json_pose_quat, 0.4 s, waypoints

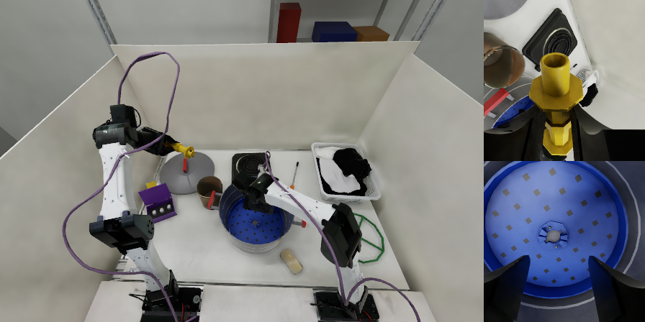R 313 -9 123, 43 -13 -89, -23 -97 2, 68. L 444 321 361, 67 -24 -70, 63 -33 71, 24. Camera -75 35 873, 65 4 -76, 3 -100 -2
{"right": {"position": [0.313, -0.009, 0.123], "rotation": [0.039, 0.967, -0.111, 0.227], "gripper": 0.068}, "left": {"position": [0.444, 0.321, 0.361], "rotation": [0.304, 0.781, 0.492, 0.235], "gripper": 0.024}}

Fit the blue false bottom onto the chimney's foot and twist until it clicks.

{"right": {"position": [0.300, 0.006, 0.072], "rotation": [0.026, 0.972, -0.098, 0.213]}, "left": {"position": [0.443, 0.321, 0.361], "gripper": 0.000}}
